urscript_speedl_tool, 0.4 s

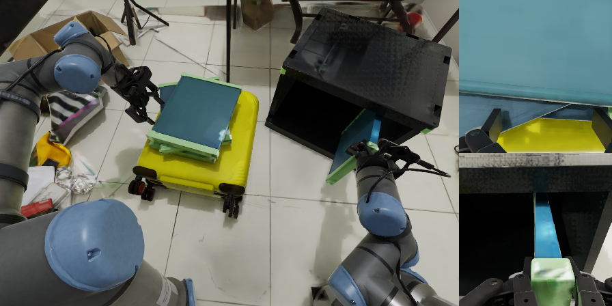R 443 537 281, 46 45 76, 85 0 -52, 34. L -258 579 434, 42 91 -8, -19 0 -98, 88. Camera 855, 0 90 43, 100 -1 0

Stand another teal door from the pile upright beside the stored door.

speedl(in_tool([0.035, -0.002, 0.193, 0.00, 0.20, 0.01]), a=5) # right
rq_move(254) # right
speedl(in_tool([0.098, 0.051, 0.045, 0.12, 0.00, -0.21]), a=5) # left
rq_move(0) # left
